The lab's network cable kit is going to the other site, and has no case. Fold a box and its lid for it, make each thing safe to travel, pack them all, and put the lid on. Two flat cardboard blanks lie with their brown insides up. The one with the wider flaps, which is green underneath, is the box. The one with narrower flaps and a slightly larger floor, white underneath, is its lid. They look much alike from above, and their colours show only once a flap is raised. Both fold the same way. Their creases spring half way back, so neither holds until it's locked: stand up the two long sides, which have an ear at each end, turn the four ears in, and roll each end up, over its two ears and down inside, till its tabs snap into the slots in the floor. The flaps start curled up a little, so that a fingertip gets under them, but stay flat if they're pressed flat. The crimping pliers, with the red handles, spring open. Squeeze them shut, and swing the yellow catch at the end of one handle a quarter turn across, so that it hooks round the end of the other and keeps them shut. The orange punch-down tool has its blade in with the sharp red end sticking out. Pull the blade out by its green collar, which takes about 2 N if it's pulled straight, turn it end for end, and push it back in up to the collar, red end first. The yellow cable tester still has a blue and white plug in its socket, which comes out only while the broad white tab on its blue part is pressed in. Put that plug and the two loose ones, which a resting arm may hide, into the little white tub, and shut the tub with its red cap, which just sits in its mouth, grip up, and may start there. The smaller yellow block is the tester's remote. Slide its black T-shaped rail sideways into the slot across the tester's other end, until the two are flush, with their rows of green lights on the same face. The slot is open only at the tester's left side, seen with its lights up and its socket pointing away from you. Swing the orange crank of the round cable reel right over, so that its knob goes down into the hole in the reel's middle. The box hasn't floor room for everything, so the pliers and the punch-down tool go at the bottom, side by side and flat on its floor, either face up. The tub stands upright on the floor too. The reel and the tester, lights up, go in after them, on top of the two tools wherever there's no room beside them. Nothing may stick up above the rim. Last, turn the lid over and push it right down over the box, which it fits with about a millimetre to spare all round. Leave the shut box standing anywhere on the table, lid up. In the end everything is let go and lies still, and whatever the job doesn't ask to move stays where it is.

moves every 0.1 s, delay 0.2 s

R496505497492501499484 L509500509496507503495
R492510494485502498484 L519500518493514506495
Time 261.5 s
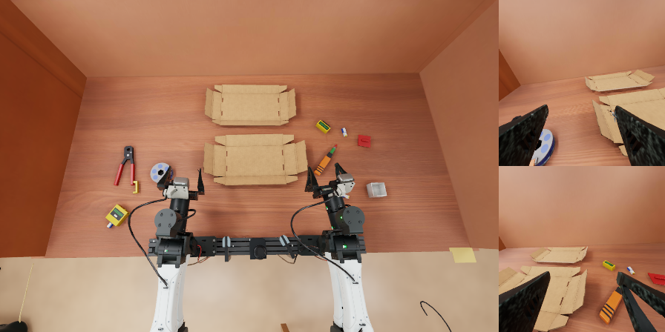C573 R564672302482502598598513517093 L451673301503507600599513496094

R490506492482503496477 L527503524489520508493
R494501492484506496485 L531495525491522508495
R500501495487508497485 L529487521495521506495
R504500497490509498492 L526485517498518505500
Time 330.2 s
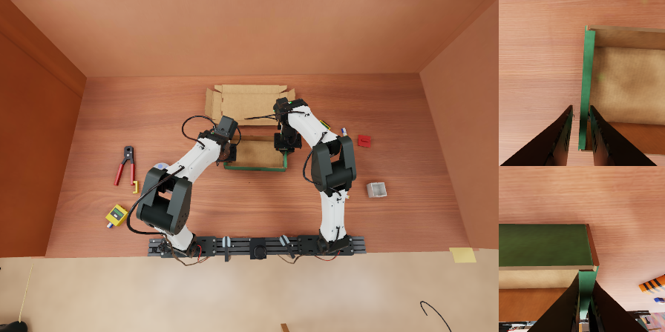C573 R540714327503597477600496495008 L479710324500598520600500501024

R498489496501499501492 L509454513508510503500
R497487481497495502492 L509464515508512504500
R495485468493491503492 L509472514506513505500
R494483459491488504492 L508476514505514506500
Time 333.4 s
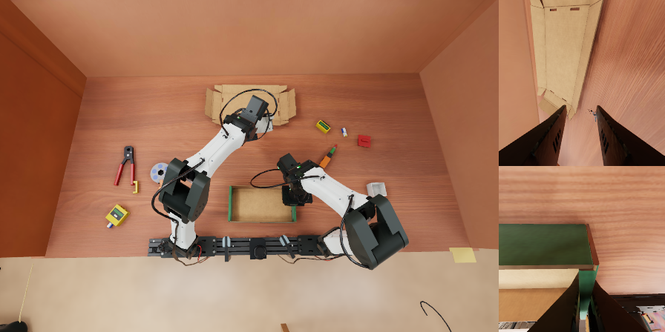C573 R546714276503598478600496498008 L501696351497586552517551416042

R500504484496497501492 L508505508502508503500
R500504484496497501492 L508504508502507503500
R500504484496497501492 L507505507502506503500
R499504484495497501492 L506506506501506503500
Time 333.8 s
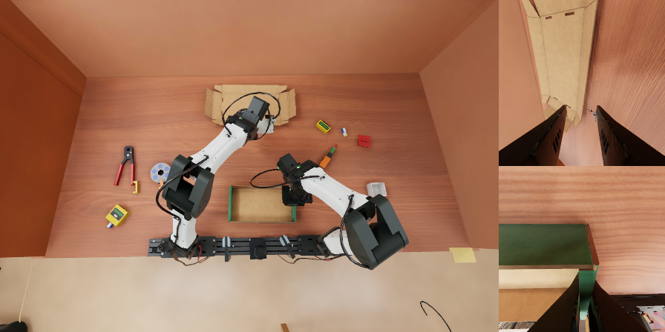C573 R546714276503598478600496498008 L502698354498584554508554416042

R499504484495497502492 L507505506501505502500
R499504484495497502492 L506503504501504501500
R500504484496497501492 L505500504501503501500
R500504484496497501492 L505498503501503501500
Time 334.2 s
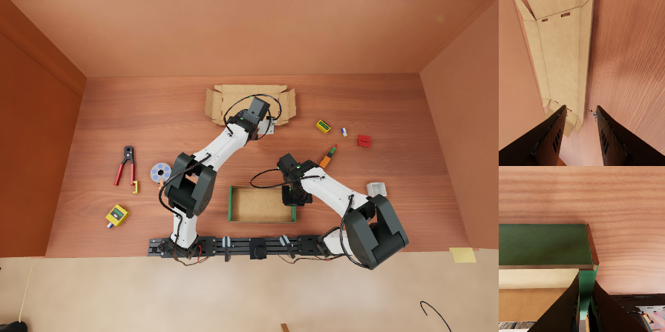C573 R546714276503598478600496498008 L503701355498584554504554416042

R500504484495497501492 L504498502
R500504484495497502492 L504498502
R499504484496497502492 L504498502
R500504484496497501492 L504498502
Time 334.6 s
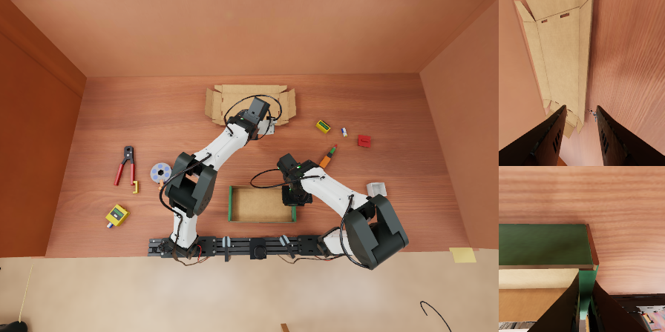C573 R546714276503598478600496498008 L503701355498584554503554416042

R500504484496497501492 L504498502
R500504484495497501492 L504498502
R499504484495497502492 L504498502
R499504484495497502492 L504498502
R500504484495496501492 L504498502
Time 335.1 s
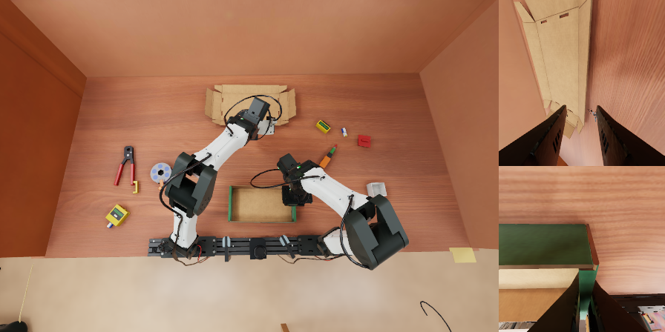C573 R546714276503598478600496498008 L503701355498584554501554416042

R500504484496496501492 L503496503
R500504484496497501492 L502496503
R500504484495497501492 L501497502
R499504484495497502492 L501498502
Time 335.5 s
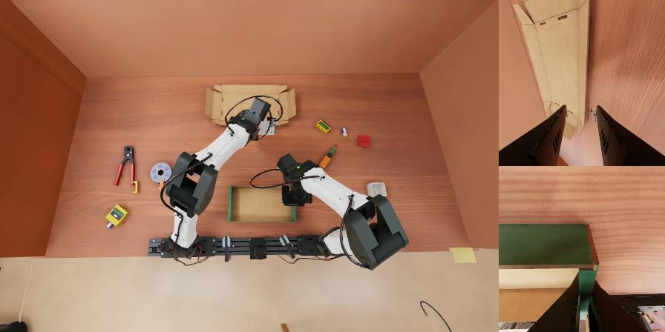C573 R546714276503598478600496498008 L504701355499584554501554416042

R499504484495496502492 L501498502
R500504484495496501492 L501498501
R500504484495496501492 L501497502
R500504484496496501492 L501497502
R500504484495497501492 L501497502
R500504484495497501492 L501497501
R499504484495497502492 L501497501
R500504484495496502492 L501497501
R500504484495496501492 L501498501
R500504484496496501514 L500508512501499498500
R500504484496496501500 L499519523502498497500
R500503484495497501500 L496525525501497498500
R499501487496497502500 L493528521
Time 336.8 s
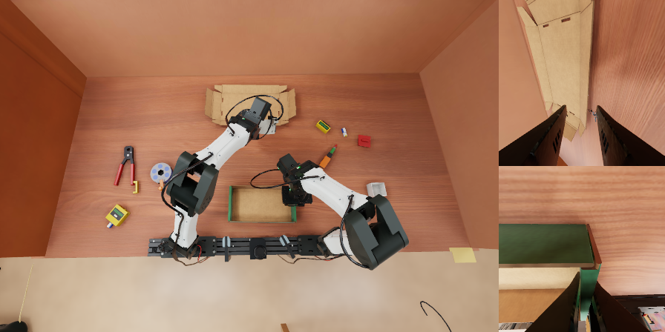C573 R546714276503598478600496498015 L505702358500583556501556417042

R499501487496496502500 L492524521
R499490493496496502500 L493513518
R498479498497496502500 L493506512
R496469505499496503500 L494500509499499499500
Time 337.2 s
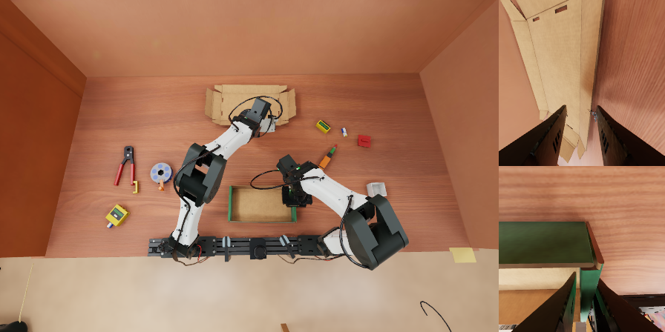C573 R546714275504597478600496498020 L505712364499583556502556417042

R494464512502495505500 L495498510
R503460508502495505500 L496501505499500500500
R512459504502495503500 L497505499
R515462501501494502500 L498506497498501501500
